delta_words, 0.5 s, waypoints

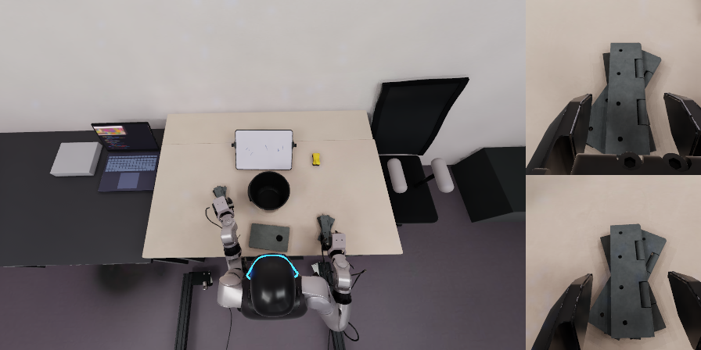R 272 1013 166, -3 54 84, 100 1 3, 56. L -201 1017 312, -33 54 77, 92 -1 40, 56. Camera 1081, -1 92 40, 100 1 0

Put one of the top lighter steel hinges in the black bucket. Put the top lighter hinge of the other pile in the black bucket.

R right 1 down 39 near 1 ccw 1 close 1 L left 1 down 32 away 2 cw 1 close 1
